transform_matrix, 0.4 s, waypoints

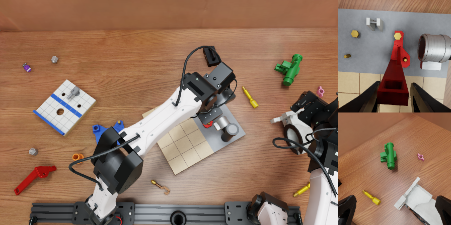R 286 -385 260, 74 -34 -58, -53 -82 -19, 94. L 311 -89 148, 14 -22 -96, -86 -51 -1, 35. Camera 25 33 888, 36 0 -93, 0 -100 0
right matrix: 0.415 -0.534 0.737 0.286 -0.452 -0.824 -0.342 -0.385 0.790 -0.191 -0.583 0.260; gripper: 0.094
left matrix: 0.491 -0.859 0.144 0.311 -0.831 -0.512 -0.220 -0.089 0.263 -0.011 -0.965 0.148; gripper: 0.035

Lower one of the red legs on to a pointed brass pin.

left matrix: 0.486 -0.859 0.159 0.315 -0.825 -0.512 -0.241 -0.089 0.288 -0.014 -0.957 0.157
